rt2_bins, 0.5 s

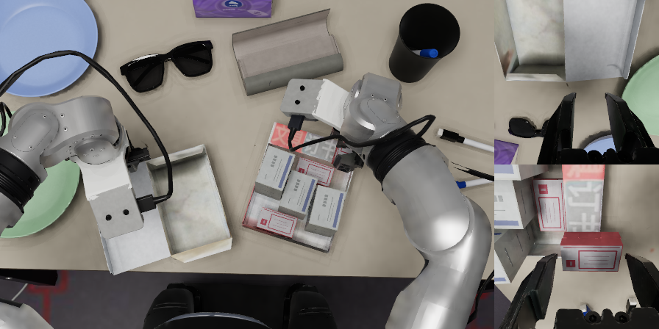R 336 -146 63, -1 -1 -100, 96 -29 0, 62. L 277 158 127, -1 0 -100, -32 95 0, 27. Camera 94 -10 905, 24 1 -97, 3 -100 0

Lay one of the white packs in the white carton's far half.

0 112 134 158 129 127 132 45 128 128 128 128 128 128 173
